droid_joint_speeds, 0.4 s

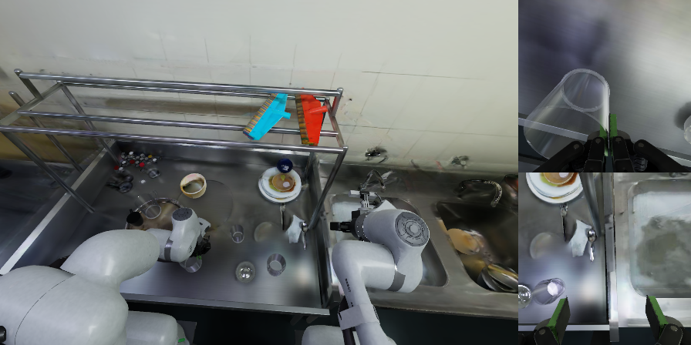R joints -2 -63 -7 -160 -3 125 -6, 348 -351 398, 48 1 -88, 1 -100 0, 87. L joints 1 -13 -14 -166 -7 149 -24, 318 240 91, -6 1 -100, 32 -95 -3, 4. Camera -40 -49 1096, 67 3 -74, 6 -100 2

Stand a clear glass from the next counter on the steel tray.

[0.00, 0.00, 0.00, 0.00, 0.00, 0.00, 0.00, 0.00, 0.23, 0.05, 0.21, 0.15, 0.18, -0.09, 0.28, 0.99]
